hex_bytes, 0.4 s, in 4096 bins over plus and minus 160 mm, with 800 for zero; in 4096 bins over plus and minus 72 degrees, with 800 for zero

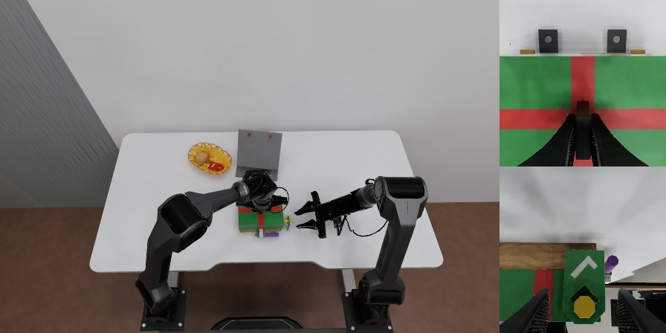R 169 966 407, -81 58 -4, 5 -1 -100, 42. L 37 932 438, -1 98 18, 100 0 4, 10. Camera 1027, 0 84 54, 100 0 0

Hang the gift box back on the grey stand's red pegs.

8008008008008008009548ED7E760167F8A191EFFF
